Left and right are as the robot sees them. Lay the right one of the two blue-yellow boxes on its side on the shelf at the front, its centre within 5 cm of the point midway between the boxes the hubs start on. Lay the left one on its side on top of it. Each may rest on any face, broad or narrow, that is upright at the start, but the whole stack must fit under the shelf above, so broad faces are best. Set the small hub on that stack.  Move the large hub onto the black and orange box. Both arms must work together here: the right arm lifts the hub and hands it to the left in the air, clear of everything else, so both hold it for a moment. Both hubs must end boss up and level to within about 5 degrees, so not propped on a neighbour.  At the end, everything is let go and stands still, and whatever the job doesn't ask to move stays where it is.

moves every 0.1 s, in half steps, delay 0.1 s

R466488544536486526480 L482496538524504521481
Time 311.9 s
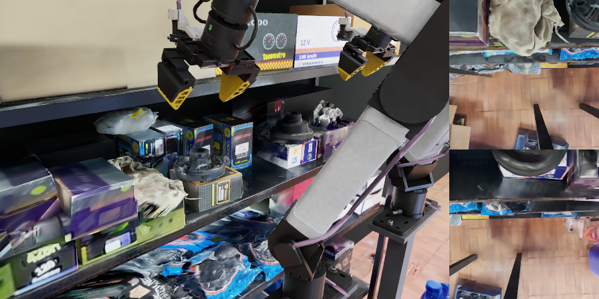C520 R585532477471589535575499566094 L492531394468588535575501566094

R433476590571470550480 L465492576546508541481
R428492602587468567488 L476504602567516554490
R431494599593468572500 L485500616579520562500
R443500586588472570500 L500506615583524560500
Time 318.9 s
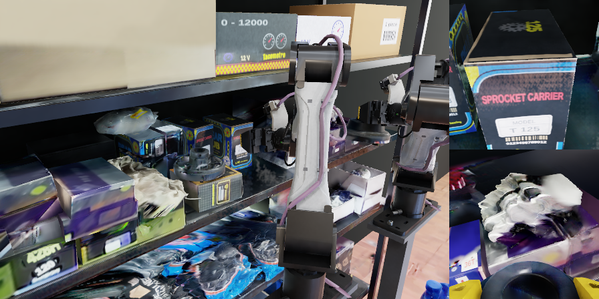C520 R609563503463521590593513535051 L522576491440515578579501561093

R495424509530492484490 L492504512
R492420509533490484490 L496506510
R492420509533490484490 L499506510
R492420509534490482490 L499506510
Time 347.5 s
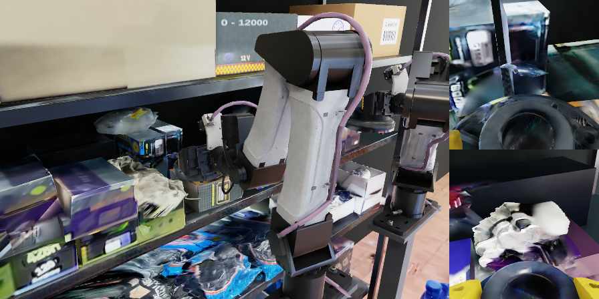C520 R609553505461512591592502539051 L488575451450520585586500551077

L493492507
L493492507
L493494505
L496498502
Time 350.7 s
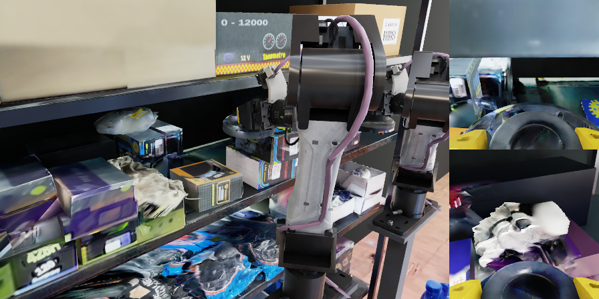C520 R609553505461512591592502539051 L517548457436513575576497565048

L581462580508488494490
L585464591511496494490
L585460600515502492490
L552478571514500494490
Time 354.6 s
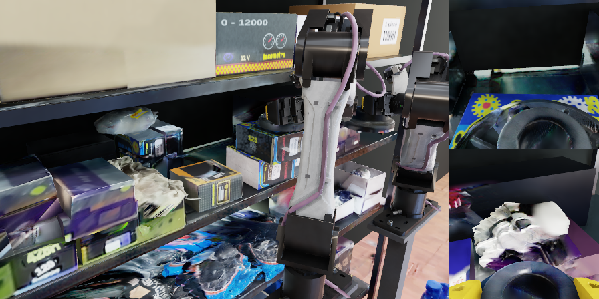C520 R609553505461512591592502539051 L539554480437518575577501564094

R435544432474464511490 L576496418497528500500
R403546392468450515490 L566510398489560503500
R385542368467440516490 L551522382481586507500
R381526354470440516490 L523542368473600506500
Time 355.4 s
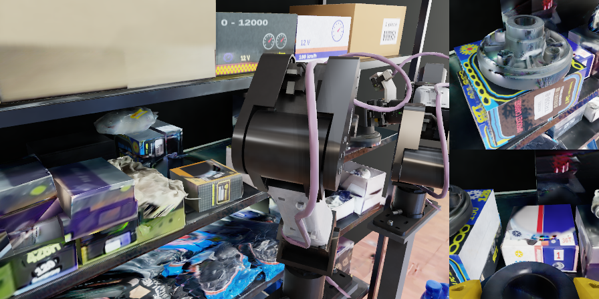C520 R586556477430522568571506570051 L545553443493524597600500507094

R406486389489436512490 L525536421486582501500
R410480406495434512490 L533536427489578501500
R415476421499436510490 L533528430493576502500
R411472423509430511490 L536522430499574501500
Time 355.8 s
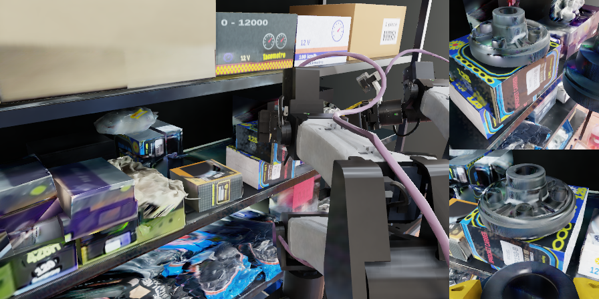C520 R570554461411522540541504591051 L540553431519525595598499481094

R410478430512430513490 L535516427503574503500
R407476428512426519490 L524508433506564502500
R404466425514422523490 L511496440509554502500
R410472433510426519490 L491488462506536500500
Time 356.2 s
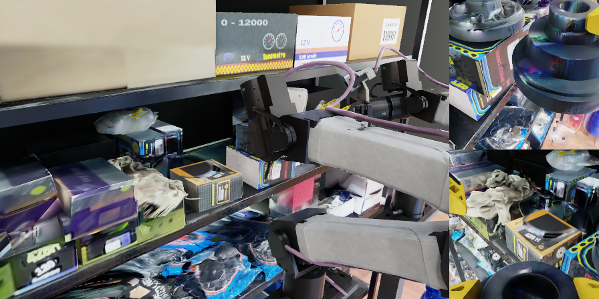C520 R555551444401514493492498600051 L536557423536528589593501462094

R417478440507434517490 L475486480503520497500
R432494459500452508490 L491488489504516498500
R447504466496464502490 L507488493507514501500
R470496479499480501490 L517490493508512500500
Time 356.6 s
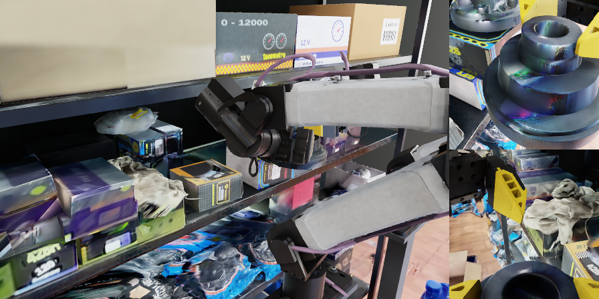C520 R541553435410513459459502591051 L530556420542531586590499457094

R488482489502488507490 L514488496507510498500
R497472495505494510490 L510488498507508498500
R498474496503496508490 L508490500505506497500
R500480494502494504490 L506492500505504497500
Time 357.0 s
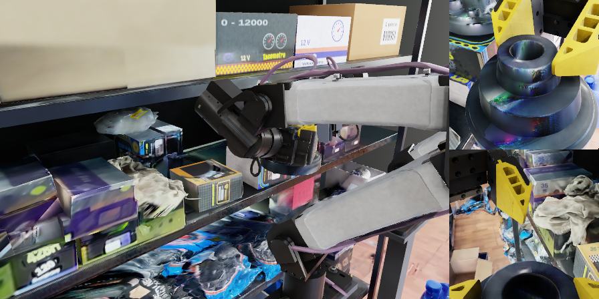C520 R538555434412513455455503589051 L531556419544530585589501454094

R500482497 L501494501
R500484497
R500494497
hold
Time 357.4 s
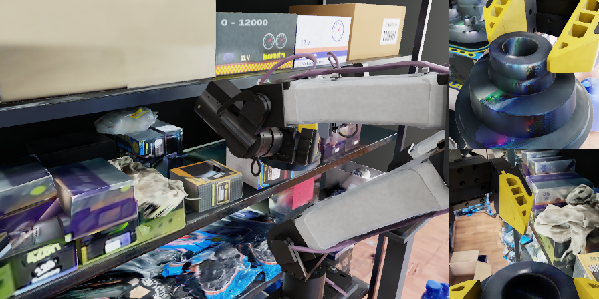C520 R538552433412511453453500588051 L532555419546528584588501452094

R500506500
R501506501
R501504501
hold
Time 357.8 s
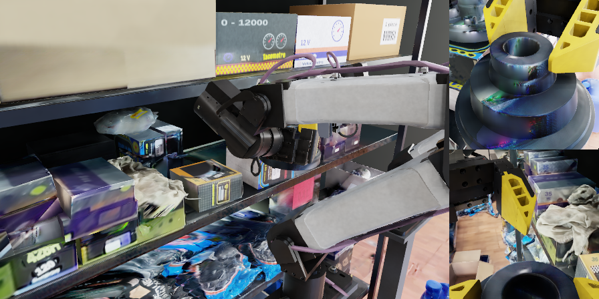C520 R538552433413511452452501588051 L532555419546527584588500452094

hold
hold
hold
hold
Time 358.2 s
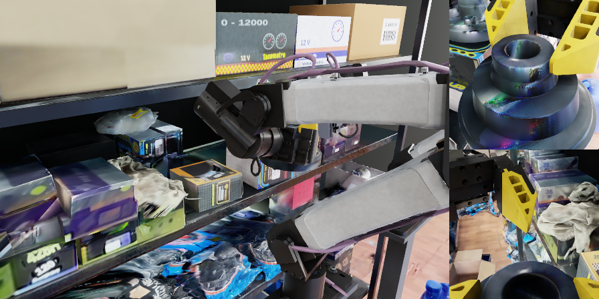C520 R538552433413512452452502588051 L532555419546527585588501452094

hold
L496502523502504504500
L490502545506510508500
L503516548502518504500
L514532542494520498500
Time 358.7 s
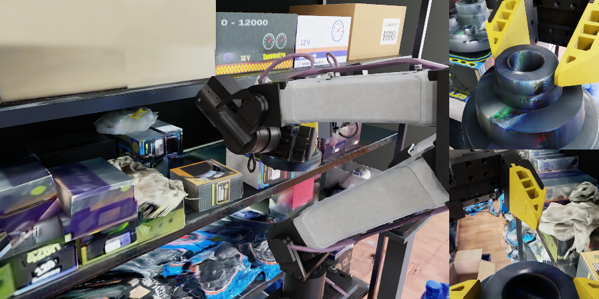C520 R538552433413512452452502588051 L532554423549526583585503448094

L507528544496506499500
L497518551497492503500
L499516550499486504500
L504512547502486504500
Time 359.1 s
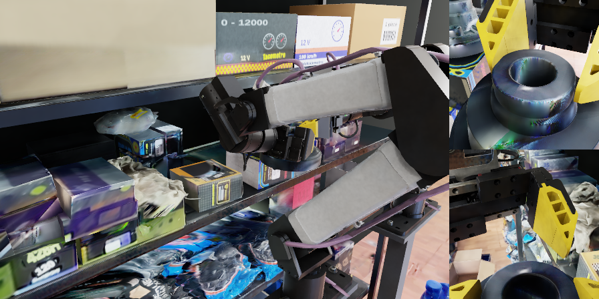C520 R538552433413512452452502588051 L535557430556527579582501442094

L518524534499494501500
L526532525496500499500
L515528519
L505522510
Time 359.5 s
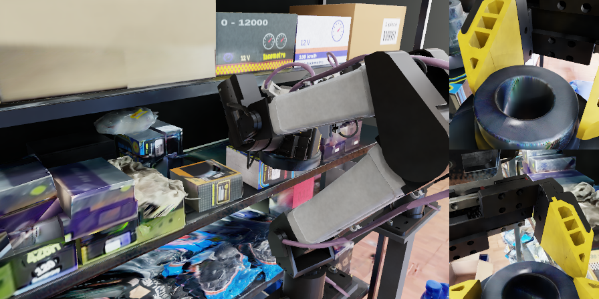C520 R538552434413512453453501588051 L539558434558526578580500440094

L496518507497494503500
L497518503497494503500
L497518503497494503500
L496518502497494503500
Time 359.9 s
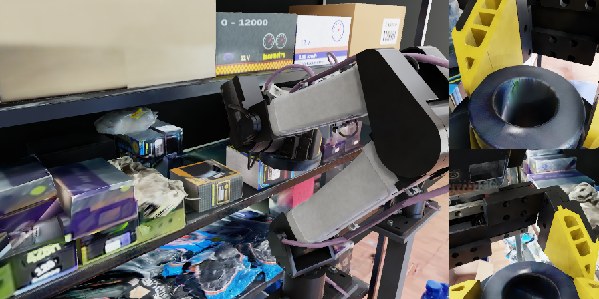C520 R538552434413512453453501588051 L540559435558526577580499441094

L496514502497496503500
L496510502
L496508502
L497506500
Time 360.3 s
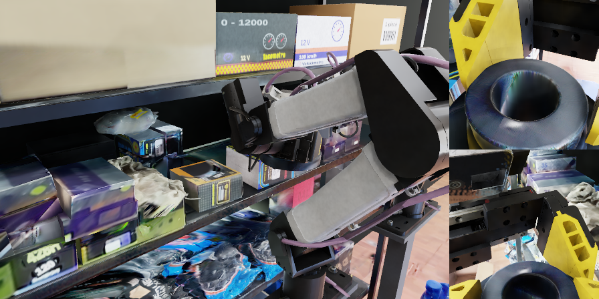C520 R538552434413512453453501588051 L540560435557527578581499441094

L497506500
L497504500
L497504500
L497504500
L499504501
hold
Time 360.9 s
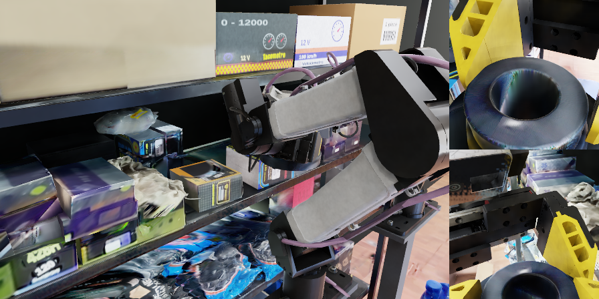C520 R538552434413512453453501588051 L539560435557527578581500441094

L500502500500498500481
L497502500500498500481
L497502500499498499484
L497504500497498500484
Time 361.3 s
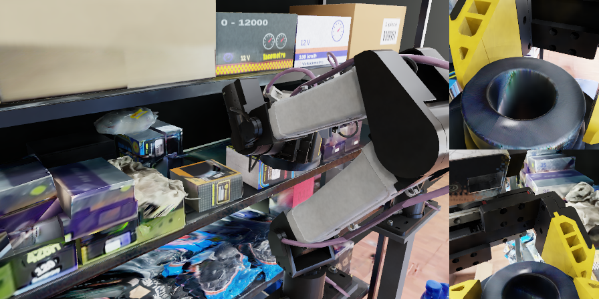C520 R538552434412512453453501588051 L540560435557527578581500441092

L500502500499498499484
hold
hold
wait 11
R500500500499500501524
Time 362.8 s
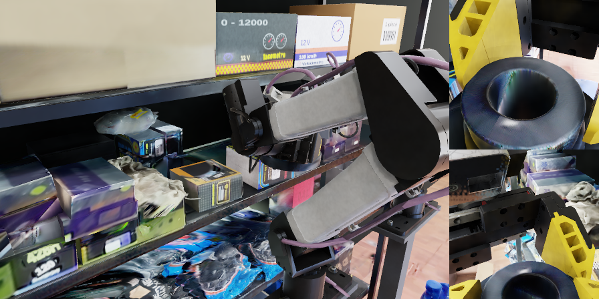C520 R538552434413512453453502588051 L540560434557527578581499441092

R500498500499500501524
R500502500499502499519
R496532507492506485500 L513462501516514501490
R495550512487510478500 L517438505527520503490
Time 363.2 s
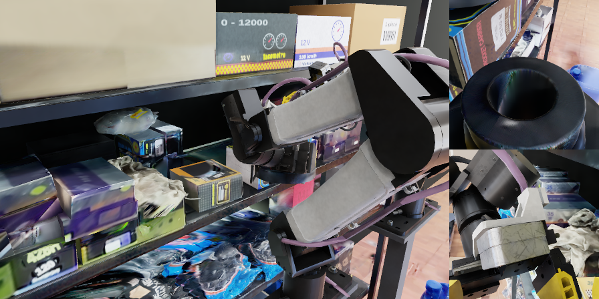C520 R539545432414505450449491586074 L537569434549538578586492450092

R494552513487510478500 L520436504527520503490
R534556504485496478500 L519438503527520503490
R576560493483482480500 L520446502524520500490
R586558512487500475500 L521462497518518498490
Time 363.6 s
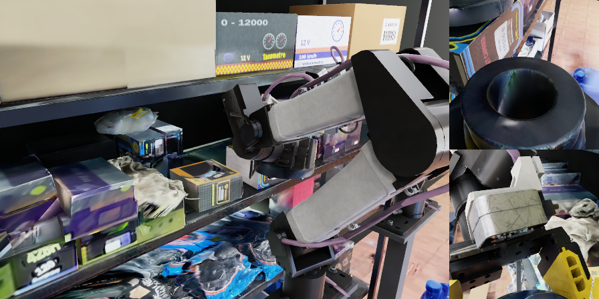C520 R540549433413509451450498587074 L537565435550534580585497448092

R578548524491518471500 L518480495510514495490
R571526531497536470500 L482494487500488492490
R570516536500548470500 L442502484492462491490
R577514552498566472500 L401502482497422492490
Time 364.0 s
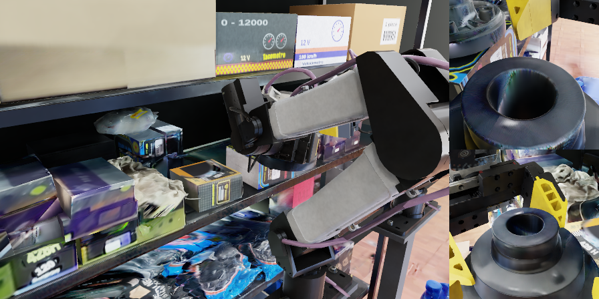C520 R551554442408519465465502594074 L536560435551528581584501446092

R581512569494580473500 L381512483495394490490
R583500587494590486500 L380518479502378489490
R582488594496592499500 L373510481509370490490
R583482587499586510500 L378492480521374489490
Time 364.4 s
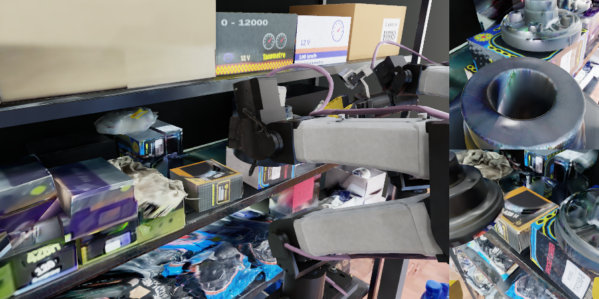C520 R564553457404527512513500599074 L525556431514523596599504485092

R581480580502578518500 L380474479528378490490
R572502564501564517500 L387470485533386487490
R559516545499550516500 L397468489536392487490
R532512521498526511500 L421476510532420491490
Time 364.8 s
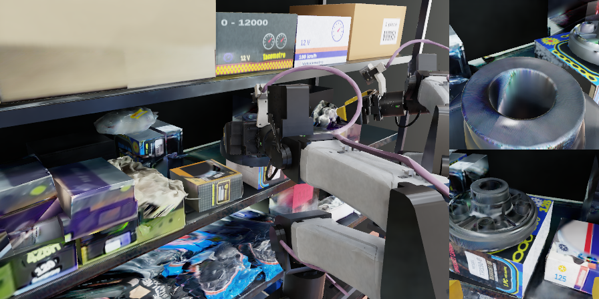C520 R579552472421521558559497581074 L518555432473516595596500527092

R513504506498510509500 L442482526527448497490
R500500497499498507500 L437482529526460501490
R495502493498496506500 L429478528527466505490
R495504493498496506500 L424476526527466505490
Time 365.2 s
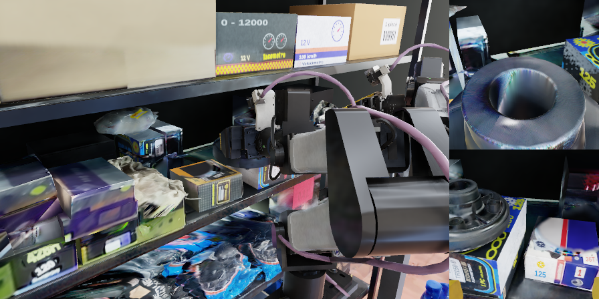C520 R581552474424519563563497577074 L513560439462518591592499539092

R494506495498496506500 L424474526529468507490
R496506496496498504500 L432480525524472506490
R498504496 L435484525522474506490
R498498496 L434478527520472504490
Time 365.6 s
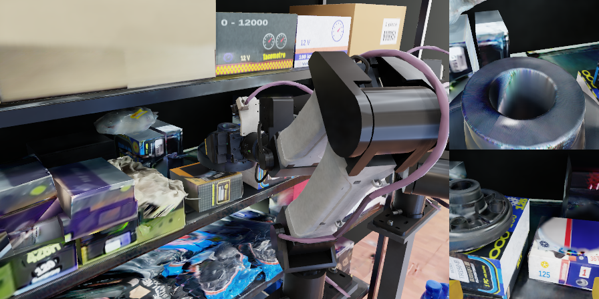C520 R581553474423518562563500578074 L504566445454519587588500547092

L431468530519472506490
L430462534519472506490
L428462535517472505490
L438480531509476502490
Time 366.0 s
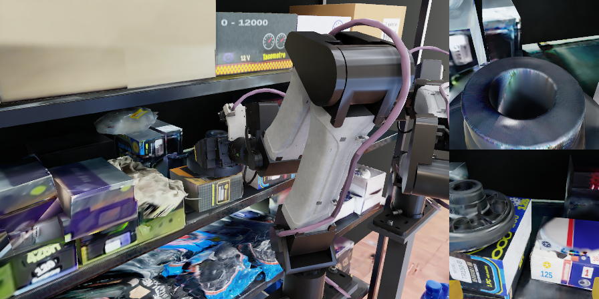C520 R581553473423518561562501578074 L498570450451522584586500551092

L448500526499478499490
L470520513493488496490
L489538503488494492490
L494534492491494495490
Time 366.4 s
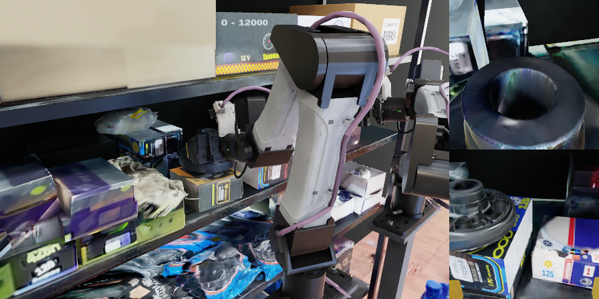C520 R580553473423518561562501578074 L494571456450526583586500552092

L488522487494490498490
L482506487500486500490
L481506486499484501490
L481506486499484501490
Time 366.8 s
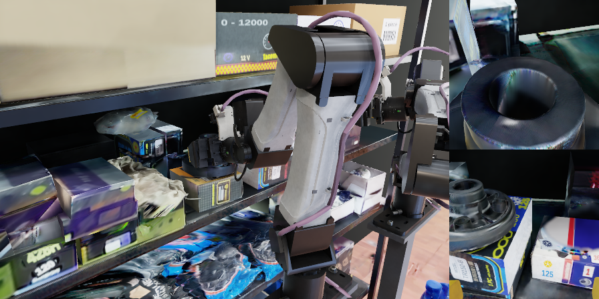C520 R580553473423518561562501578074 L495574457453529583587500549092

L481506486499484501490
L482506487499484501490
L482506487499486501490
L482506487499486501490
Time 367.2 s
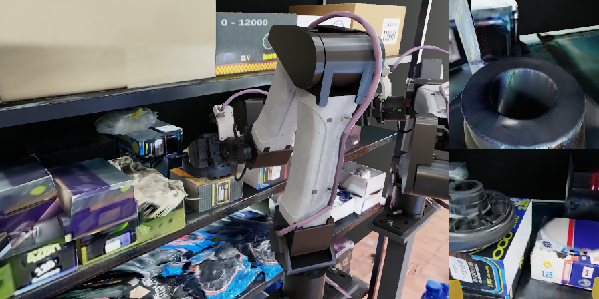C520 R580552473423518561562500578074 L495574457452529583587500550092

L487506488499488501490
L492506491499492501490
L495506493
L497506495
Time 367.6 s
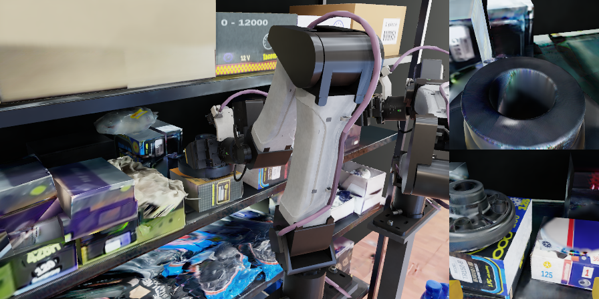C520 R580552473423518561562500578074 L492574455447529580584500555092

L501506496
L503506497
L504504498
L504504498
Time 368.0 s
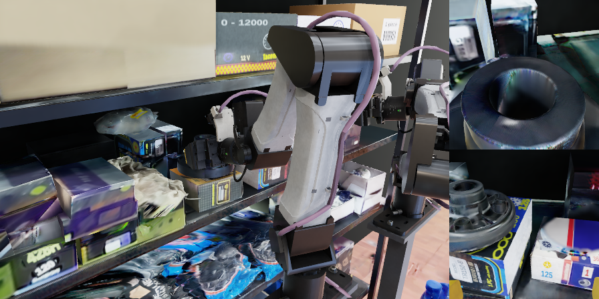C520 R580552473423518561562500578074 L492574455447528580583500555092

L504504498
L503504500
L503504500
L503504500
